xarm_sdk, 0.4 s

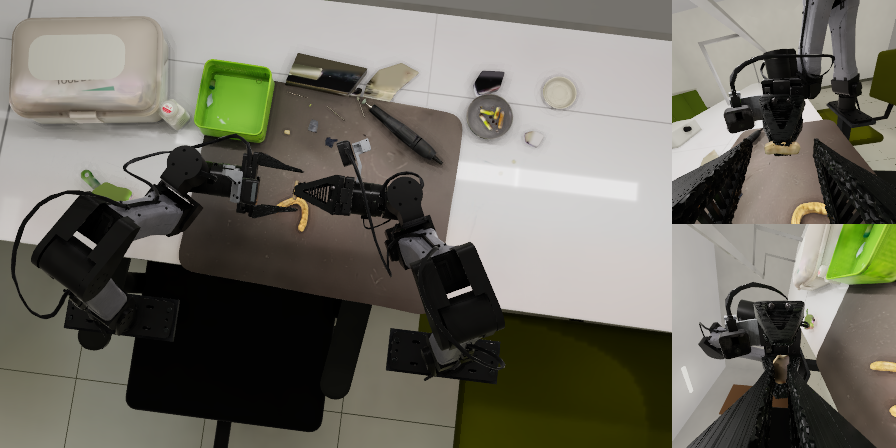R 254 -13 173, 1 100 -1, 15 -1 -99, 14. L 254 3 171, -1 -100 -1, -98 1 -20, 66. Camera 49 -103 1337, 13 2 -99, 13 -99 0
right.set_servo_cartesian([254.0, -12.5, 172.5, -90.8, -8.7, -0.4])
right.set_gripper_position(129)
left.set_servo_cartesian([254.1, 2.6, 171.4, -91.6, -78.5, -178.9])
left.set_gripper_position(592)

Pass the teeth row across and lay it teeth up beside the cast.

right.set_gripper_position(0)
left.set_servo_cartesian([254.1, 2.6, 170.7, -92.2, -78.7, -178.3])
left.set_gripper_position(564)
